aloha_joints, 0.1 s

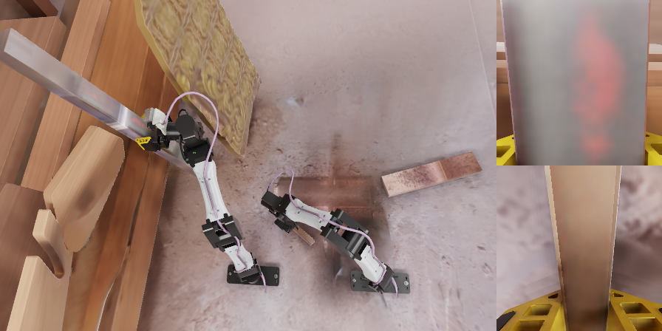R joints 57 119 82 -53 0 8, 203 92 22, 0 1 -100, 76 -65 -1, 24. L joints 20 105 112 10 -71 14, 367 528 510, -2 99 10, 100 2 4, 58. Camera -120 0 1420, 37 18 -91, 7 -98 -17
[0.351, 1.832, 1.953, 0.179, -1.233, 0.248, 0.62, 1.003, 2.075, 1.435, -0.926, -0.006, 0.135, 0.25]

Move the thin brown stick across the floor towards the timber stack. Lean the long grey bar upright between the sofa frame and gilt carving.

[0.363, 1.895, 1.951, 0.202, -1.200, 0.273, 0.18, 1.004, 2.082, 1.410, -0.919, 0.002, 0.136, 0.00]
